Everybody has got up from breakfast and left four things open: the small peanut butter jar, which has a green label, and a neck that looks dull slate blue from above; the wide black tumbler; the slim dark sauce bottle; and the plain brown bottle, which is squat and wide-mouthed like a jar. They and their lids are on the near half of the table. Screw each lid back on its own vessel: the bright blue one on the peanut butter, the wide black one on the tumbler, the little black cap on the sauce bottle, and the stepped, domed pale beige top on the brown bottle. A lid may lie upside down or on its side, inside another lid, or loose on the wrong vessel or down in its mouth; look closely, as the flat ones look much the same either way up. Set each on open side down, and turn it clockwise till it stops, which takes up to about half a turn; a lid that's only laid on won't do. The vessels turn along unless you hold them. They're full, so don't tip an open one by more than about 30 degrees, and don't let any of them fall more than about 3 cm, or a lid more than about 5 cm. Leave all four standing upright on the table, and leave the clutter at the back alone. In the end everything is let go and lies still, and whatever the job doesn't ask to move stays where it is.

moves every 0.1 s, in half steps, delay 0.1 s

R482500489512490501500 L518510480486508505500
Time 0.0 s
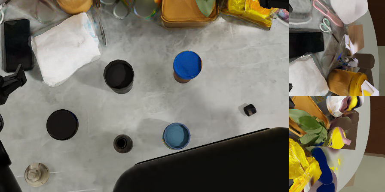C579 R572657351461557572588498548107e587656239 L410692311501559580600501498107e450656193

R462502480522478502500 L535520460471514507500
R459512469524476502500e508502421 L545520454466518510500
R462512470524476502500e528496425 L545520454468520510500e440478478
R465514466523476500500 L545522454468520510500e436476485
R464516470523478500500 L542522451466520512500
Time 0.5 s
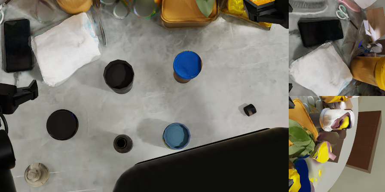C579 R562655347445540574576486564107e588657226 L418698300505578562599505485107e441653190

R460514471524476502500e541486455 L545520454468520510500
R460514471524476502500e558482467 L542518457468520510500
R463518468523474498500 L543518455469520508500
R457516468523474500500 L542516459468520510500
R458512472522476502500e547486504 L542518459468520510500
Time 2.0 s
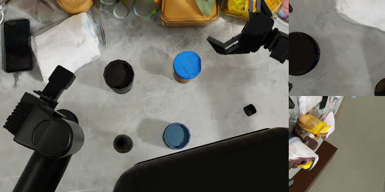C579 R537658331412502548540449576107e606651225 L441714274500600503586501449107e434651201

R495502497 L503514495498502501500e534514490
R495502497502498501500e510496509 L507516489
R493502496504496501500e512496509 L504514493496500499500
R493502496504496499500 L503512495
R496500499 L503508497e526508496
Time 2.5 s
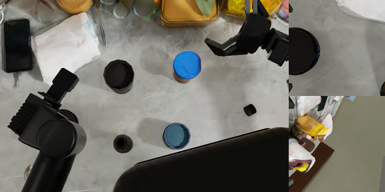C579 R535658330410500544537446575107e607651227 L441718272500600500586500448107e439653199

Le524508496
L505504495
hold
hold
hold
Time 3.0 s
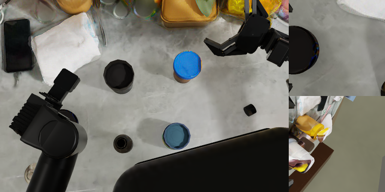C579 R535658330410500544537445575107e607651227 L442719272500600500586500448107e442654199

hold
L501518496
L504534491498500501500
L505534489
L503524495
L501512498500500500460
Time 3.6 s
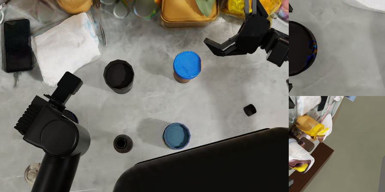C579 R535658330410500544537445575107e607651227 L442724271499600499585500448107e444655198

L502504499500500500460e512502495
L502500499500500500460
L503502497501500498460
L501502498501500498460
L501500498500500500460
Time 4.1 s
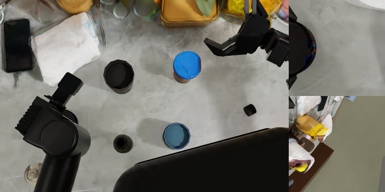C579 R535658330410500544537445575107e607651228 L442725271499600499585500448088e445655197

R486502492508490500500 L504470499501508498490
R472502482518482501500 L506442502503514497490
R478502488512488501500 L498450506504512499490
R478502490512488501500 L511452513510510492490
R471502484518484503500 L526442519519512482490
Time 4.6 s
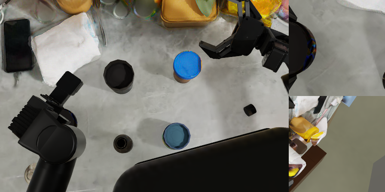C579 R531658327407496535530438573107e606652232 L444716272503600501581498442088e441654196

R476502490512486501500 L519452515516508486490
R474500489514486502500 L521460516519506484490
R468500481520482501500 L536458522525506475490
R462502480522478502500 L537452524528504472490
R459500481522478502500 L538454522526506472490
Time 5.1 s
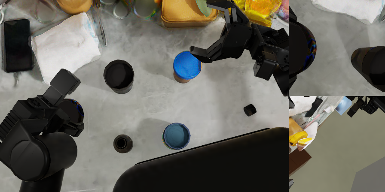C579 R524659322403491522521428566107e603652241 L451705277519597517576496435088e441653189

R461500484522480502500 L536454522525504474490
R461498482522480504500 L533454523525504474490
R461498484522478504500 L535454524526504472490e517496473
R459498483522478502500 L533454525527504474490e512496476
R460496486522480502500 L531454523527504476490
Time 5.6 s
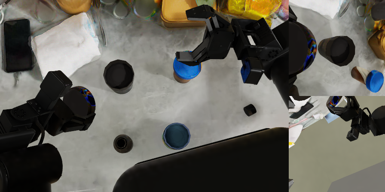C579 R514660315401488497509415551107e594651257 L463692284548579538570492429088e448653182

R461496484522480504500e466476568 L533454523525504474490
R461496484522480504500e502456579 L535454524526504472490e509498488
R463496484522478502500 L533456525526504472490e497496489
R466502479527476499500e514446574 L530460520525506475490
R463502476529474499500e496452565 L531460523525504475490
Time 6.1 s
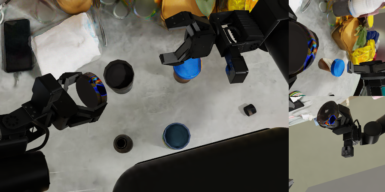C579 R504660310403487477504407536107e590643273 L474680291568553551564493423088e452653179

R460500477529474499500e478462552 L535458524525504474490e498500501
R460494479527476501500 L535456526526504472490e484500504
R462494480522478504500 L530464520523506477490
R468494481518482503500 L526468519520504480490
R473494485516486502500e493474527 L522472518517504484490e482500512
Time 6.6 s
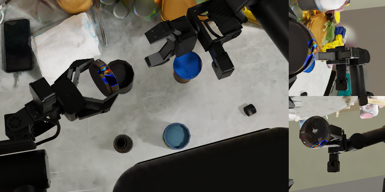C579 R496661305410494456499401515107e586635284 L483669296579523557559496419088e453653180

R484496492508492502500e505476522 L513484512508502492490e462494505
R492506492509492496500 L509490506507502496490
R489504493509492498500 L513484507510504492490
R486498492508494502500 L512484509508502492490e481498510
R486498492506494502500 L508486508506500493490e471496507
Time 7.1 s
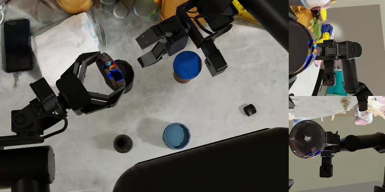C579 R492661303414498449498400506107e584630288 L487664299582510556557498418088e450654182

R489498493504494501500e502480517 L507492504505502497490
R489496495506496502500e504476517 L507490506505502495490
R497506495507496498500 L507488506508502494490
R493502494504496499500 L507488506508502494490e482498508
R493500496504496501500 L505490505e476496506
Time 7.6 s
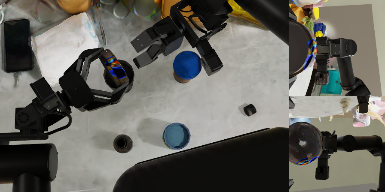C579 R490661301416500446499400502107e584627291 L489662300583502556556499417088e448654184

R493496496
R495498497
R497498497e501492504
R497498497e501492504
hold
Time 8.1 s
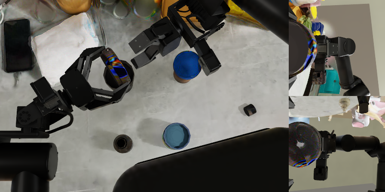C579 R489661301417500445499400501107e583626292 L490661300583501555555500417088e445653184

hold
hold
hold
hold
hold
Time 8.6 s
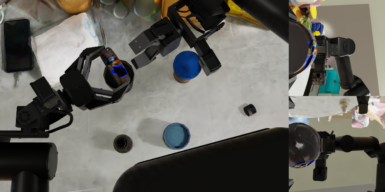C579 R489661301417500444499400501107e583626292 L489661301583501555555500417088e445653185

hold
R483498494
R466494487
R458494477
R461498475
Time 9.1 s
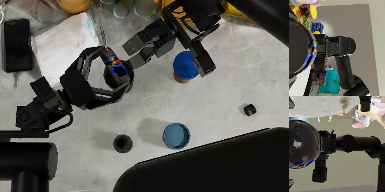C579 R485660299417501445499400500107e582626292 L489661301583501555555500417088e445653185

R473500478e492500500 Le484494500
R479498484e497494505 Le481494501
R494506492501498498460 L502504499
R499502498501500498460
R500502500501500498460
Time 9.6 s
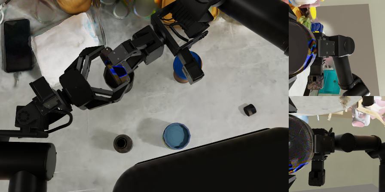C579 R480660295417500444499400501093e580627291 L489661301583501555555500417088e443652185

R500500500500500500460
R500500500500500500460
R498500499500500500460
L501500498500500500519
L499500498500500500519
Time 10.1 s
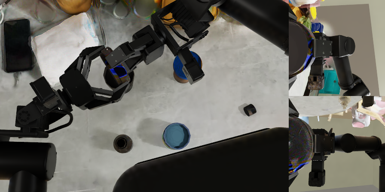C579 R480660295417501445499400500088e580627292 L489661301583501555555500417089e443652184

R523504516503500495490 L486506490500498500516
R549508535507500489490 L472510482498496501506
R538506530506502491490 L479512486
R514512516511502482490 L479510484
R506518510516500471490e517476513 L473510478500498500500
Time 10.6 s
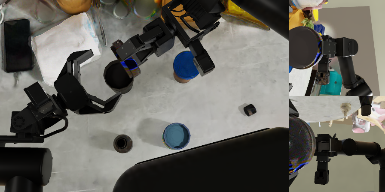C579 R486662300417510445491400496088e583624293 L486662298583502556556500417106e442651182

R503516511520502470490e517472515 L474532481497490503488
R500522508523502469490 L484552483493486504488
R499520504519500468490 L488558484493486504491
R497518503519500468490 L488556484493484504500
R497518505521500468490 L491558487493484504500
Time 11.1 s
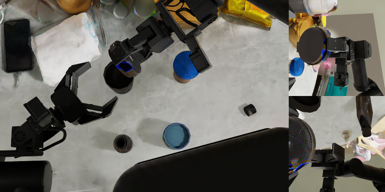C579 R486668302424543451462410480088e586619296 L481671295577506564564499423095e444650176

R497520503521500468490 L495560488492484506500
R497520503521502468490 L495560488492484506500e508494484
R497518503520500470490 L497558487493484504500e506494485
R498520501518500470490 L498562485491486504500
R493518502521500468490 L498562485491486504500
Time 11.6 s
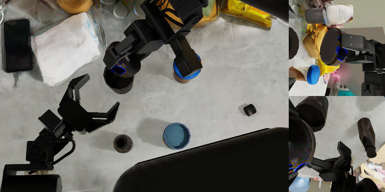C579 R485674304441572463437430465088e584616298 L479685293566513574575499434095e448649172

R494518498521500468490 L497560487493484504500
R494516500518500470490 L497560487493484504500
R494518500518500470490 L499560489493484504500e501498498
R492518500521500468490 L498558491493484504500e494498500
R492518498521498468490 L499560489492488506500
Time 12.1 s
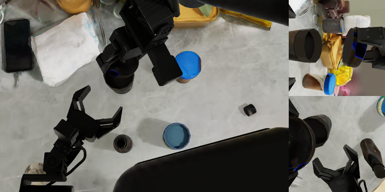C579 R485679305466592479419460457088e577612300 L478700291553520582584499446095e452650171

R492518500519498468490 L498558491494486507500
R493522502519500468490 L506544508495488503500
R493526502520502470490 L514534524496494501500e494512530
R494516498511500482490 L509514523e477506525
R496518499504498493490 L505510512
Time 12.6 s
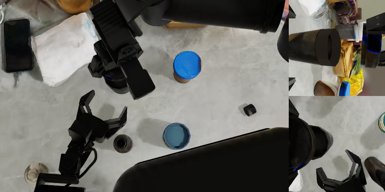C579 R484685306492600495412491453088e565611300 L479711292544526586589499454095e454651174

R501524504503500495490 L502510509499498502500
R500528500503500495490 L501510511
R501524498502500494490 L504508509e486502513
R501518498 L502506507e481500511
R501514498503500497490 L503504505
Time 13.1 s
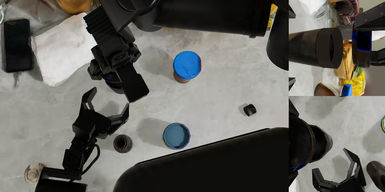C579 R483690306498600498412497453088e560612298 L481714294544526586589499455095e451652177

R501514498 L501504504
R499514498 L499504504500498500500
R501514498501500496490 L501504504
R501512498 L503504505e485500509
R501508498 L501502504e484498506
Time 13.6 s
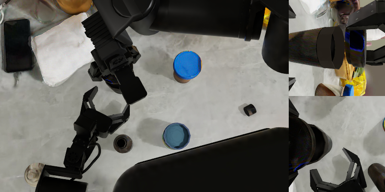C579 R483693306500600500412500453088e558613298 L481715295543526586590499456095e450653179

hold
hold
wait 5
R501502498 L501502504
R503502495 L502502509
R503502495 L506502510
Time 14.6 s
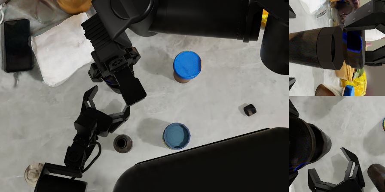C579 R483694306500600500412501453088e558613297 L481715296543527586589500455095e448653180

R503504495 L508502510
R503504495 L508504510
R503504495 L507502512e491502512
R505504495 L508502510e488500513
R503504495 L508502510
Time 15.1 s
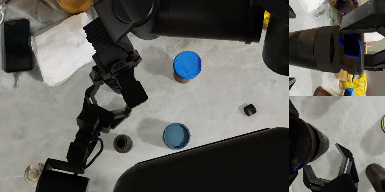C579 R484695305500600500412500453088e559614297 L482716299543527586590499456095e449653183

R503504497 L506502510
R502506499 L508502510
R502508499 L508502510
R501508498 L508502510
R500508500 L508502510
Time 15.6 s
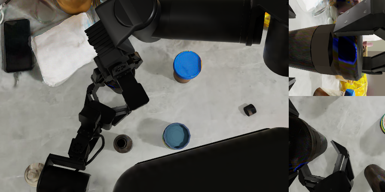C579 R485696304500600500412501452088e560615297 L483717301543527586589500455095e448654185

R500506500 L510502511e490500514
R499506498 L510502511e488500513
R499506498 L508504510
R498508499 L508502510
R500508500 L508500510
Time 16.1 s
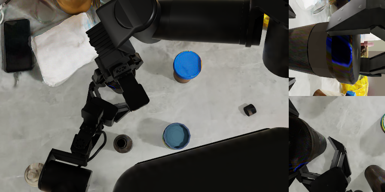C579 R485698304500600500412500453088e559615297 L484718304543527586589500455095e447655189

R498506499 L508500510
R498508499 L508504510
R498508499 L510504511
R499508498 L508500508e491500512
R499508498 L508498508e487498511
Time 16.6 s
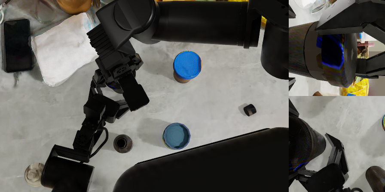C579 R485700304501600500412501453088e559616296 L486719306543527586590499456095e448655191

R499510498 L505500503499500502460
R498510499 L502500501499500502460
R499510498 L502498499500500500460
R501514498 L502498499500500500460
R501516498 L502498499500500500460
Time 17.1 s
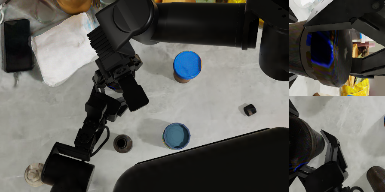C579 R484702304500600500412500453088e558616296 L486719307542527586590500456083e447655192

R500500500 L500500500500500500460
R500500500
hold
hold
R500502500500524500490
R500502500500546500490
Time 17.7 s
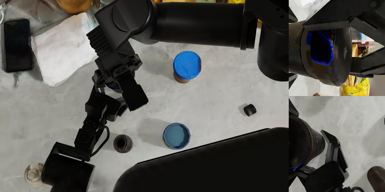C579 R484702305500600500410501456089e558617295 L486719307542528587590500456083e447655192

R502504499499554502490
R502504499499554502490
R502504499500554500490
R502504499500554500490
R502504499499556502490
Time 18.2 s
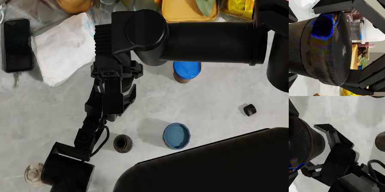C579 R484702304500600501400500503089e565625292 L486719307542528587590500457083e447655192

R502504499498556501490
R502504499498554499490
R502504499500554500490
R502504499500554500490
R502504499498554499490
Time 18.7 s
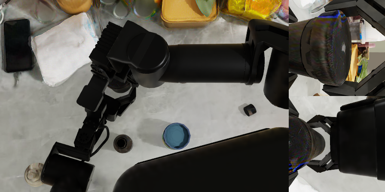C579 R484702304500600500414500551088e565632286 L486719307542527587590500456083e447655192

R501504498498556499490
R502506499500556500490
R499506498500554500490e472504487
R499506498500554500490e468500490
R498504499500552500490
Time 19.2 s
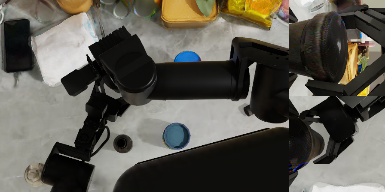C579 R485704304500600499447500585088e561636281 L486719307542527586590500456083e447655192

R498508499500552500490
R499506498500530500490
R501502498500508500490
R502500499
hold
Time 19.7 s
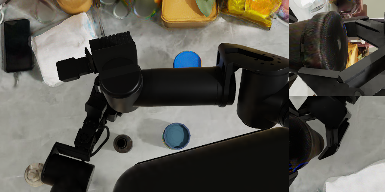C579 R484704304499600500477500597089e554636278 L486719307542528586590500456083e447655192

R500500500
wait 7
R500500500500500500518
R500500500500500500518
R500500500500500500515
R500500500500500500505
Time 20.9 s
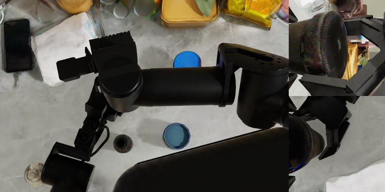C579 R484704304500600500477500597103e555636279 L486719307542527586590500456083e447655192

hold
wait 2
R500500500500458500500
R500500500502416501500
R509498506502404499500
R506498508502404499500
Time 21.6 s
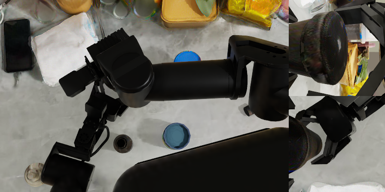C579 R483705303499600499440500580105e560634283 L486719307542527586590500456083e447655192

R505496512504404501500
R505496512504406499500
R507496514504406499500
R505496514502404499500
R507498514505406497500
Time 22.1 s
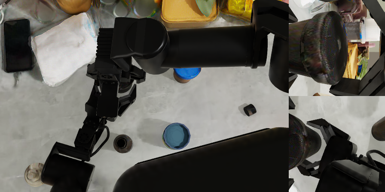C579 R484705303499600499400499501105e564624293 L486719307542527586590500456083e447655192

R501496513504406499500
R501496511502446499460
R501494513505488497460
R501500502502500499460
R500500500500500500460
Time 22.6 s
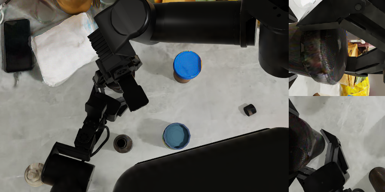C579 R484704305499600501412500453088e557615296 L486719307542527586590500456083e447655192

R500500500500500500460
R500500500500500500460
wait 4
R500500500500522500490
R500504500500544500490
R501506498498552501490
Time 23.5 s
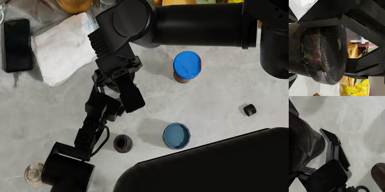C579 R484704305500600501409501458088e558615296 L486719307542527587590500456083e447655192

R501506498498552501490
R501504498499552502490
R501504498499552502490
R501504496499550502490
R501500496499552502490e515538475
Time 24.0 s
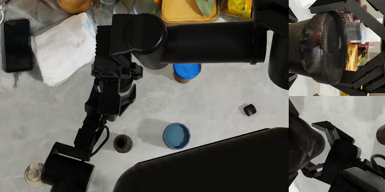C579 R484704305500600501401500510088e564624293 L486719307542528587590500457083e447655192

R501500496498552501490e509538473
R501504496498552501490
R501504498499552502490
R499506498499550502490
R499510498500550500490
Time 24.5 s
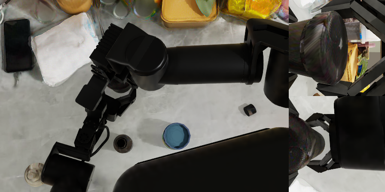C579 R484704304500600501417499556088e565631287 L486719307542527586590500456083e447655192

R500500500500500500490
R500500500500500500490
R501500502500512500490
R500500500500506500490
hold
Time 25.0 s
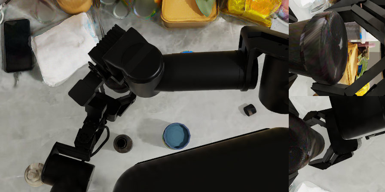C579 R484704304500600500425500567088e564633285 L486719307542527586590500456083e447655192

hold
R499500502500520500490
R499502502500540500490
R500500500500500500490
R500500500500500500490
R502500501500510500490
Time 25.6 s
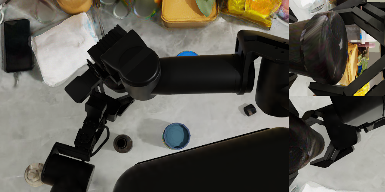C579 R484704304500600500433500574088e562634284 L486719307542527587590500456083e447655192

R500500500500506500490
hold
hold
R499498502500502500520 L498500499500500500522
R499498502500502500520 L498498499500500500522
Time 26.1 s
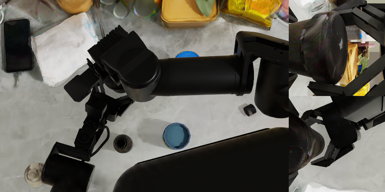C579 R484704304500600500435500576088e562634284 L486719307542527586590500456084e446655192

R500466500500486500517 L488480476500500500519
R500436500500470500506 L477464455500500500506
R508432508502464501500 L468460440
R516444508502462501500e534450546 L467458438
R525464508502466501500e537454541 L457470441498498501490
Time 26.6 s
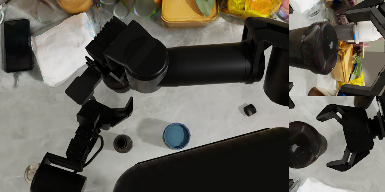C579 R485694303500600499421501561107e566630289 L482711299542526587590500456105e441651183

R527474515504472499500 L450482446498498501490
R527486509502476499500 L452488453498498499492
R527492507502478501491 L449496456
R530496506500478500491 L443504456500498500500
R532498504501476498494e533472517 L435508456
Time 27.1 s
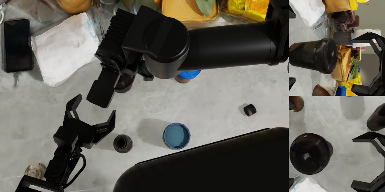C579 R491689305500600500408500540102e575622295 L470706287541526587590499457094e432643172

R521498506502484501500e521476514 L456510470
R523496508502484501500 L464510462498496501500
R530498504500478500500 L465508445
R533498507501478498500 L457514433498494501500
R521500506501488498500 L472512458
